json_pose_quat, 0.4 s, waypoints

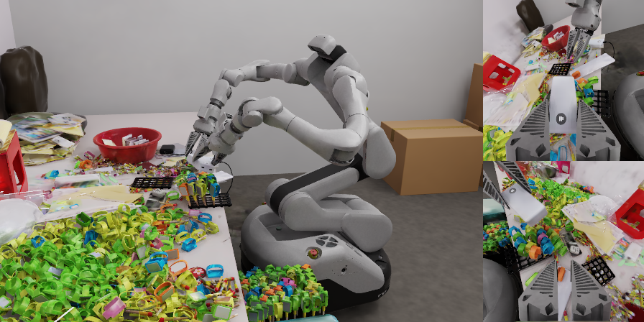R 524 -196 163, 56 38 -74, 72 -67 20, 34. L 531 34 214, 35 -62 -70, -91 -6 -40, 70. Camera 972 1692 839, -32 -88 -34, -94 34 0
{"right": {"position": [0.524, -0.196, 0.163], "rotation": [0.052, -0.840, -0.405, -0.358], "gripper": 0.034}, "left": {"position": [0.531, 0.034, 0.214], "rotation": [0.087, 0.625, -0.680, 0.375], "gripper": 0.070}}

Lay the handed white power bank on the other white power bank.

{"right": {"position": [0.510, -0.188, 0.193], "rotation": [0.038, -0.757, -0.532, -0.377], "gripper": 0.078}, "left": {"position": [0.536, -0.024, 0.227], "rotation": [0.076, 0.588, -0.708, 0.383], "gripper": 0.064}}
